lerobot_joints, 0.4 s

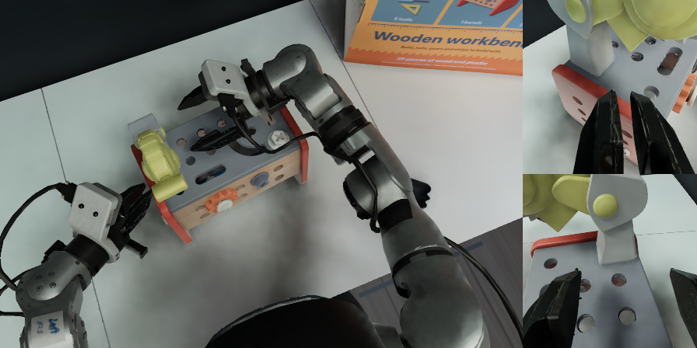R joints -70 -22 20 47 18 13 77, 369 17 192, 2 93 -36, 100 -4 -4, 65. L joints -23 43 15 -38 -29 71 -44, 298 111 190, 59 -68 -43, -75 -66 2, 9. Camera 103 10 739, 28 -11 -95, -36 -93 0
{"right_j1.pos": -70.0, "right_j2.pos": -22.0, "right_j3.pos": 20.0, "right_j4.pos": 47.3, "right_j5.pos": 18.5, "right_j6.pos": 12.8, "right_j7.pos": 76.6, "right_grip.pos": 81, "left_j1.pos": -23.3, "left_j2.pos": 43.0, "left_j3.pos": 15.3, "left_j4.pos": -38.0, "left_j5.pos": -28.6, "left_j6.pos": 71.2, "left_j7.pos": -44.1, "left_grip.pos": 12}

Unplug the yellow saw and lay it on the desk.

{"right_j1.pos": -70.2, "right_j2.pos": -22.0, "right_j3.pos": 19.7, "right_j4.pos": 45.3, "right_j5.pos": 18.6, "right_j6.pos": 13.3, "right_j7.pos": 76.0, "right_grip.pos": 81, "left_j1.pos": -23.6, "left_j2.pos": 43.1, "left_j3.pos": 15.2, "left_j4.pos": -37.9, "left_j5.pos": -28.5, "left_j6.pos": 71.2, "left_j7.pos": -44.0, "left_grip.pos": 10}
